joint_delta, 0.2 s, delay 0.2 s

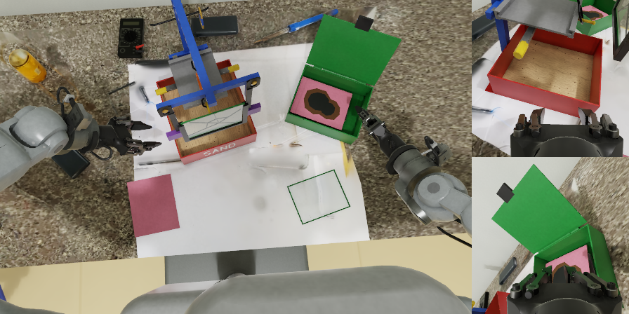R joints 7 -6 -85 118 136 18 -4, 453 -334 128, 82 25 -51, -28 -61 -74, 21. L joints -44 -27 111 -99 -72 10 28, 432 189 105, 19 -64 -75, -87 -46 17, 56. Camera 129 1 1044, 24 -2 -97, -7 -100 0

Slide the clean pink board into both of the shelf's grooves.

R500500500500500500500501 L523522497377510616326518
